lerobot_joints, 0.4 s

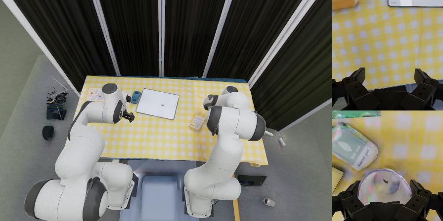R joints -7 24 -7 -129 6 152 23, 520 -382 37, -1 0 -100, -100 -7 1, 85. L joints 2 -35 -3 -160 -2 125 -36, 334 247 238, 0 0 -100, -14 -99 0, 85. Camera -101 -32 1232, 46 2 -89, 8 -100 2
{"right_j1.pos": -6.6, "right_j2.pos": 23.8, "right_j3.pos": -7.1, "right_j4.pos": -129.2, "right_j5.pos": 5.7, "right_j6.pos": 152.3, "right_j7.pos": 22.6, "right_grip.pos": 100, "left_j1.pos": 2.3, "left_j2.pos": -35.3, "left_j3.pos": -2.9, "left_j4.pos": -160.2, "left_j5.pos": -1.9, "left_j6.pos": 124.9, "left_j7.pos": -35.9, "left_grip.pos": 100}

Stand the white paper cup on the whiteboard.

{"right_j1.pos": -6.8, "right_j2.pos": 23.8, "right_j3.pos": -6.9, "right_j4.pos": -129.5, "right_j5.pos": 6.0, "right_j6.pos": 153.1, "right_j7.pos": 22.4, "right_grip.pos": 78, "left_j1.pos": 2.3, "left_j2.pos": -35.3, "left_j3.pos": -2.9, "left_j4.pos": -160.2, "left_j5.pos": -1.9, "left_j6.pos": 124.9, "left_j7.pos": -35.9, "left_grip.pos": 100}
